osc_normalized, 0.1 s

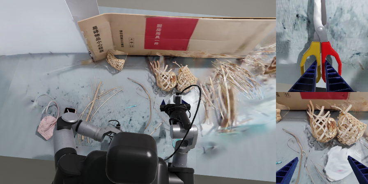R 438 -221 218, 80 12 -59, 14 -99 -1, 103. L 160 68 37, 7 2 -100, 17 -98 -1, 18. Camera 42 -37 1324, 36 2 -93, 9 -100 1

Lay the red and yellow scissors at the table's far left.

[0.000, 0.000, 0.000, 0.000, 0.000, 0.000, -1.00, 0.002, -0.005, 0.020, -0.005, -0.002, 0.000, 1.00]
